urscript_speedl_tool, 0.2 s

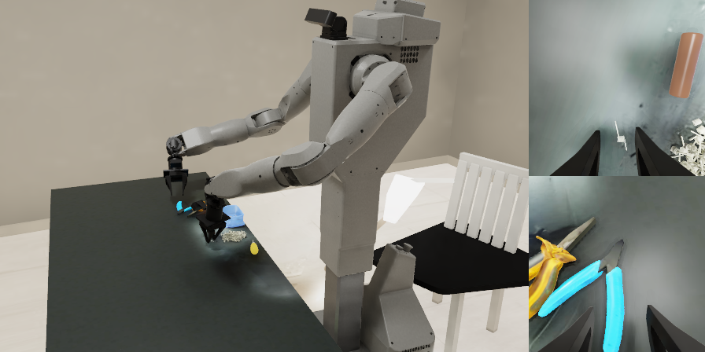R -354 821 2052, 13 70 -70, -98 -1 -19, 42. L -190 868 1734, -15 98 15, 72 0 69, 27. Camera 881, 0 34 94, 100 0 0

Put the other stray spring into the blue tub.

speedl(in_tool([0.000, 0.000, 0.000, 0.00, 0.00, 0.00]), a=5) # right
rq_move(138) # right
speedl(in_tool([0.011, -0.011, -0.028, 0.00, 0.00, 0.00]), a=5) # left
rq_move(174) # left
